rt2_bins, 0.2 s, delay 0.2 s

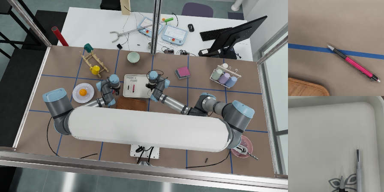R 537 -26 34, -1 -1 -100, -2 -100 1, 10. L 456 308 84, 2 3 -100, 99 12 3, 20. Camera -146 8 1650, 35 2 -94, 8 -100 1

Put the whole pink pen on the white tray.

0 128 128 126 128 128 128 254 127 130 128 127 129 131 197
